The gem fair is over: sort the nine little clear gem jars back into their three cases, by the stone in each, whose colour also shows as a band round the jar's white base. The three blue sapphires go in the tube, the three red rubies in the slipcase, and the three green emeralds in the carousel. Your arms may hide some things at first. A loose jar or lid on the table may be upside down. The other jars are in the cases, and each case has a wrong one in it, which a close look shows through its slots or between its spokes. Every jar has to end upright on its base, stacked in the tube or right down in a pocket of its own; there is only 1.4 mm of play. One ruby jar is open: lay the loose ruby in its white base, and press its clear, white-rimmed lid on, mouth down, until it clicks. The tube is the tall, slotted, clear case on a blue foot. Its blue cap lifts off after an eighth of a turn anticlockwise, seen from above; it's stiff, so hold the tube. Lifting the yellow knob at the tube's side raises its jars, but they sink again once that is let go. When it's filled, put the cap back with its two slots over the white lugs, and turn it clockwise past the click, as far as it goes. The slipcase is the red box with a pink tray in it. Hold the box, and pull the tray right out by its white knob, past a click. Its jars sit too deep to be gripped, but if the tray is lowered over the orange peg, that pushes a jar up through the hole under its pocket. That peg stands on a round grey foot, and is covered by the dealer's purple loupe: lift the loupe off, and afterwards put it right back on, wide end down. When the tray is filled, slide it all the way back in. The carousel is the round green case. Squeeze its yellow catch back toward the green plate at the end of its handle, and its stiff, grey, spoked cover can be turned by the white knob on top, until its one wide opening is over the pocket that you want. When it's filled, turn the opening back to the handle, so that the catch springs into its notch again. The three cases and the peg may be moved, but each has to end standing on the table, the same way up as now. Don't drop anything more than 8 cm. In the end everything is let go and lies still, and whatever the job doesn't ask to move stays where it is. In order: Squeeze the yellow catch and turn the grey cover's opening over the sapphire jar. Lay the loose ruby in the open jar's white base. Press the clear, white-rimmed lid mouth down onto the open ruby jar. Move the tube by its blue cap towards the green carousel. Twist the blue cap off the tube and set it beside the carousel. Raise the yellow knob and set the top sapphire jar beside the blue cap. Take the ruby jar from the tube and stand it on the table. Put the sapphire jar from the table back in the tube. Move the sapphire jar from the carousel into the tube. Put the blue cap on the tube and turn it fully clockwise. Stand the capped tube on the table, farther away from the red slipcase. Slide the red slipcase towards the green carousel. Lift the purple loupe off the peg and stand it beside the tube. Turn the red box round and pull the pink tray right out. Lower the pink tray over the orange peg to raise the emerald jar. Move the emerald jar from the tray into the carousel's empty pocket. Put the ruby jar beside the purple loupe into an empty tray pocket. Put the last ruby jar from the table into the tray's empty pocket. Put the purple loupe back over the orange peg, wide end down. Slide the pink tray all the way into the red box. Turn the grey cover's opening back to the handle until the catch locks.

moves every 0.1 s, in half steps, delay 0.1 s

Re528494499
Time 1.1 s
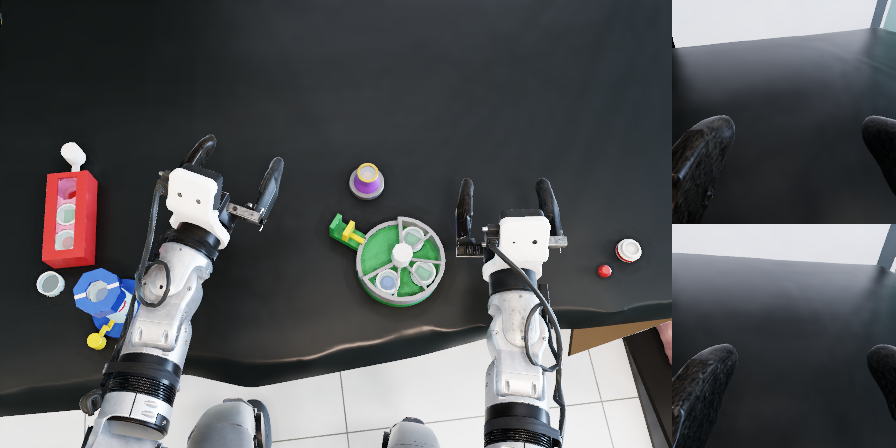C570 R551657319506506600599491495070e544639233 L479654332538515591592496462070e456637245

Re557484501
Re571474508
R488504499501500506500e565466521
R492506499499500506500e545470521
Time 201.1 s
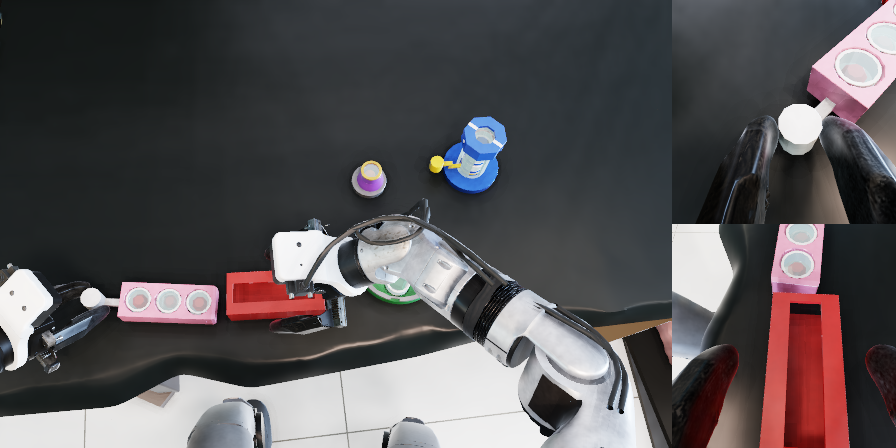C570 R486663291420560495493500600069e548618262 L435670292553568552567504426022e422613232

R502536504
R502536502
R504538500
R506528497
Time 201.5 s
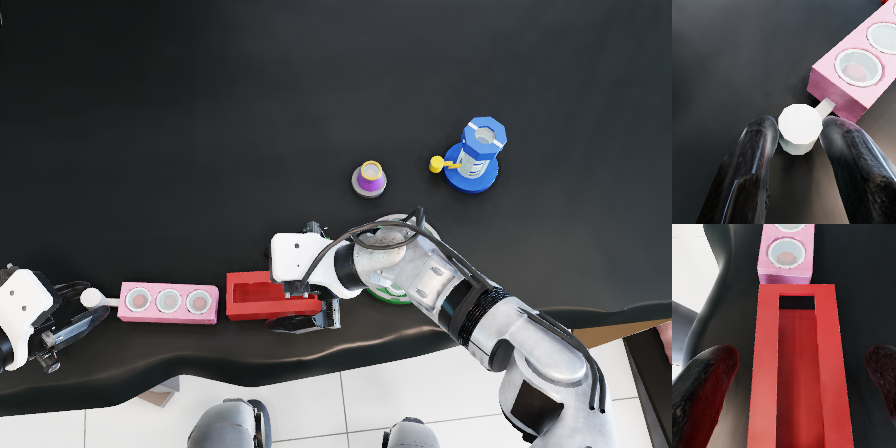C570 R485668292419559497496500600069e545621261 L435670292553568552567504426022e422613232

R507518495
R505510493500500498460
R503508494500500498460
R501508492498498498460
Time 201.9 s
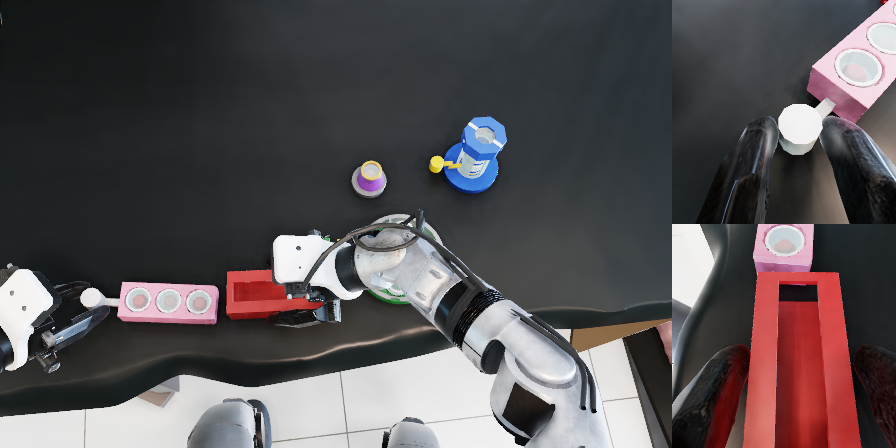C570 R486669292420559497496499600049e544622261 L435670292553568552567504426022e422613232

R501508492498498498460
R503508494498500498460
R502508496498500498460
R501506494
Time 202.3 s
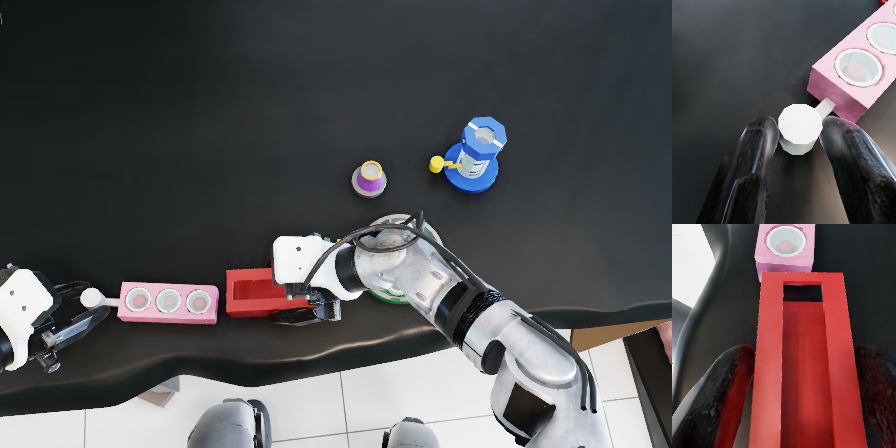C570 R485669292419559497495499600049e544622261 L435670292553568552567504426022e422613232

R504508496
R504506496
R504506496
R502506496
R502506496
R502506496
R502506496
R502506496 L507500505502502500490
R502506496 L512500513502504500490
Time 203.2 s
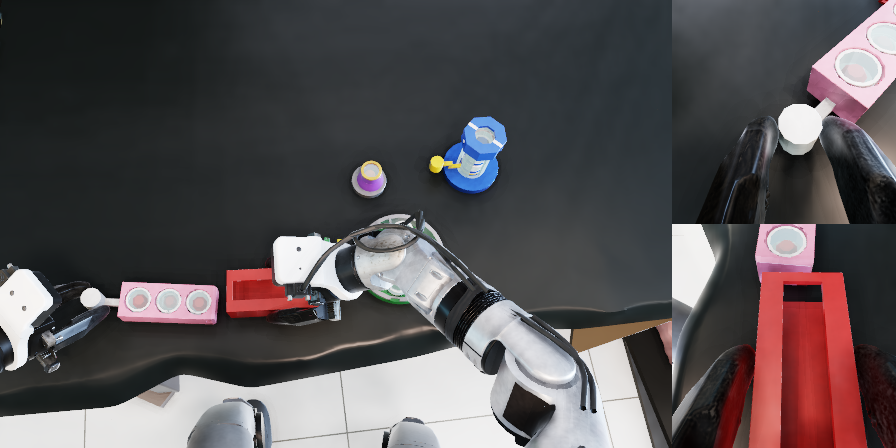C570 R485669292419559497495499600049e544622261 L436670292553567552567504426022e422613233

R502506496 L514500516502506500490
R502506496 L516504512500506502490
R502506496 L515506504
R502506496 L516506498
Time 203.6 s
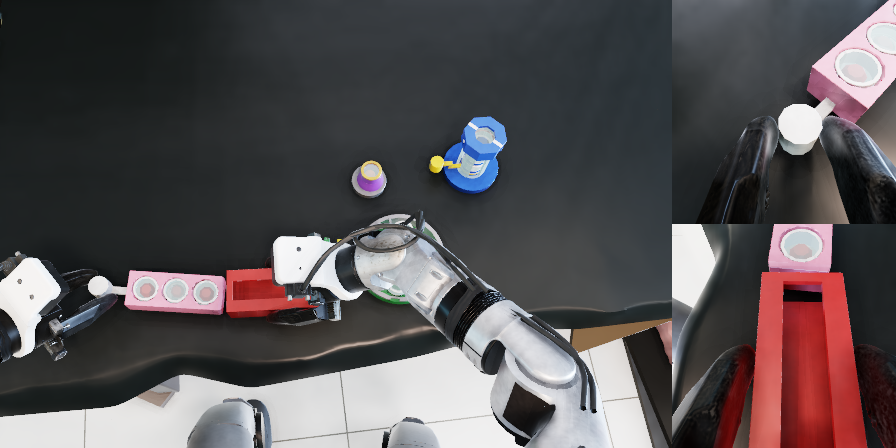C570 R485669292419559497495499600049e544622261 L438670295554566551565505424022e423614234

R502506496 L512502501
R502506496 L506500503
R502506496 L503498506
R502506496 L501496508
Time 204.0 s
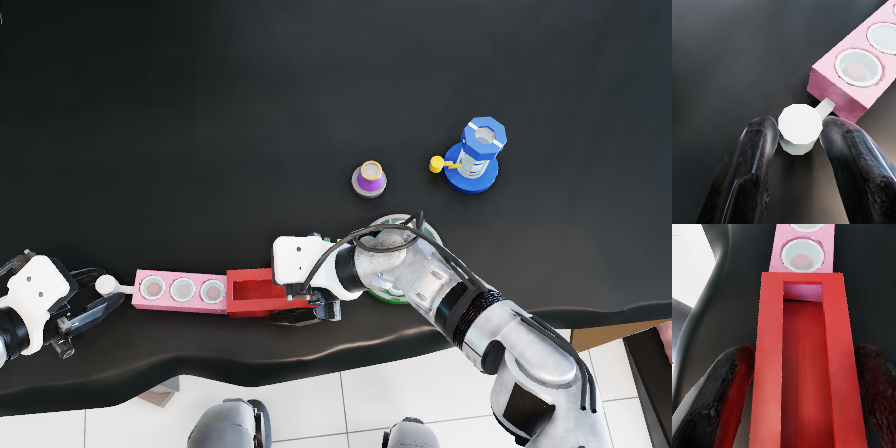C570 R485669292419559497495499600049e544622261 L440670296554566551565505424022e423614235

R502506496 L502498502500500498490
R502506496 L504502498500498498490
R502506496 L504504496502496496490
R502506496 L505506493499494494490
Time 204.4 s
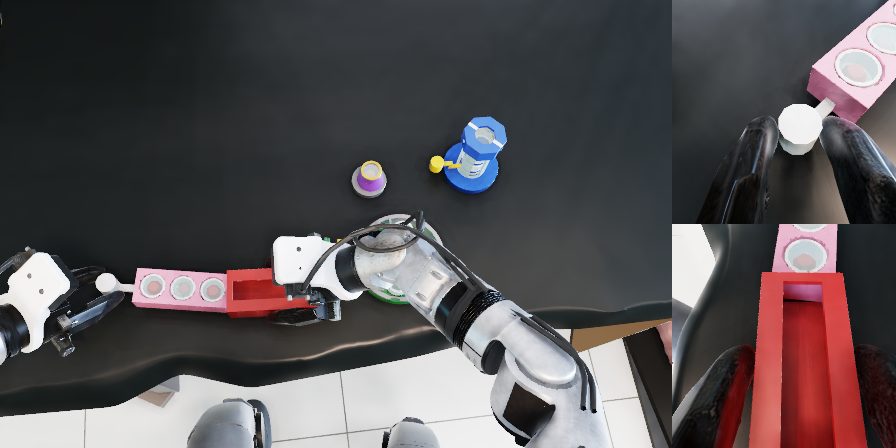C570 R485669292419559497495499600049e544622261 L440670295554567551566504425022e423614234

R502506496 L505504493501494494490
R502506496 L501504494501492494490
R502506496 L505504493501494494490
R502506496 L507504493501494494490
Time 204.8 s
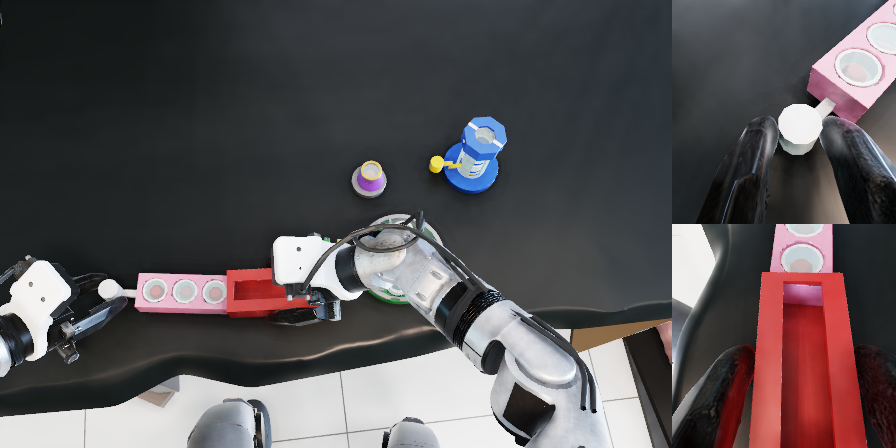C570 R485669292419559497495499600049e544622261 L440671294554565553568502427022e423615233

R502506496 L507504491501494494490
R502506496 L507506491499494494490
R502506496 L507506491499494494490
R502506496 L509506491499494494490
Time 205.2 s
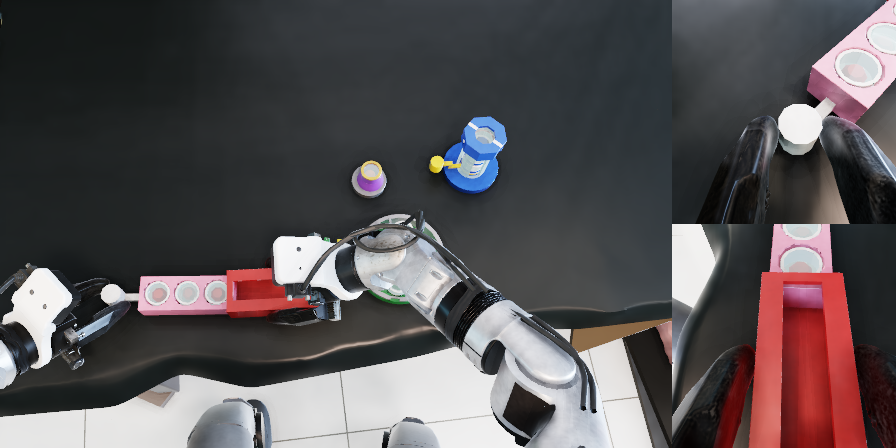C570 R485669292419559497495499600049e544622261 L441672293554563555571500430022e423615232

R502506496 L513504492499496494490
R502506496 L516502496
R502506496 L516502496
R502506496 L518502496
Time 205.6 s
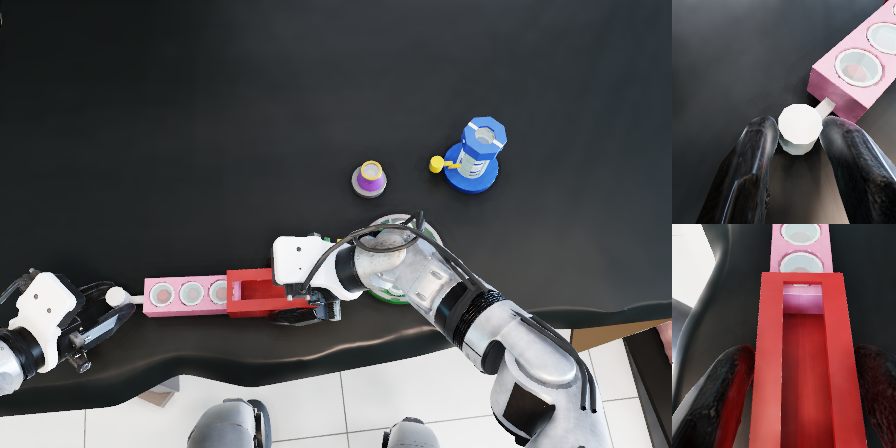C570 R485669292419559497495499600049e544622261 L442672293554562556572499431022e423616231

R502506496 L520502496
R502506496 L518502496
R502506496 L512502497
R502506496 L508502497
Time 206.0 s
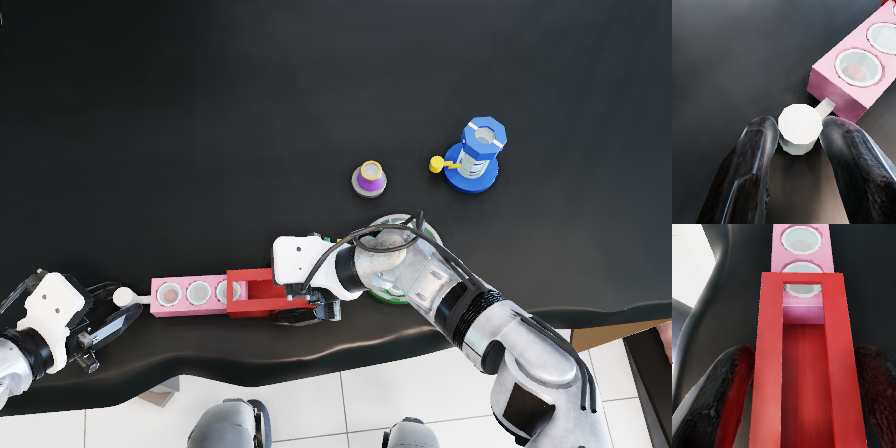C570 R485669292419559497495499600049e544622261 L444672292554562556573499432022e423616230

R502506496 L508502497
R502506496 L508502497
R502506496 L508502497
R502506496 L506502497
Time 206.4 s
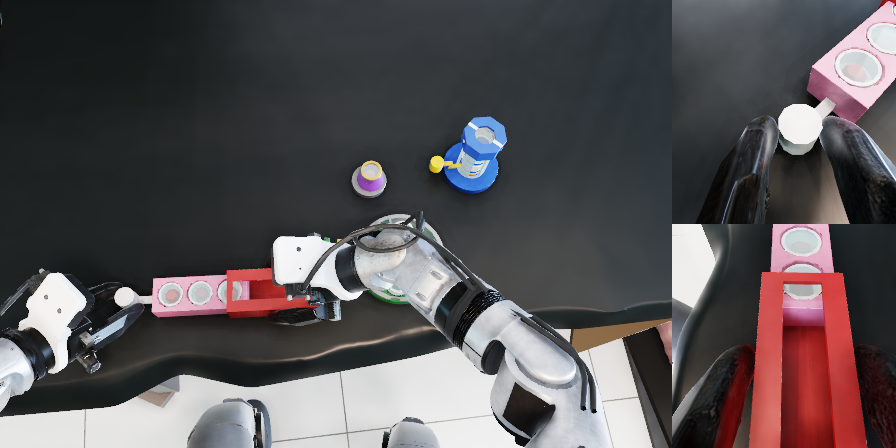C570 R485669292419559497495499600049e544622261 L445672292554562556573499431022e423616230

R502506496
R502506496
R502506496
R504506498 L524500499
R504506496 L548500500
R502506496 L564500500
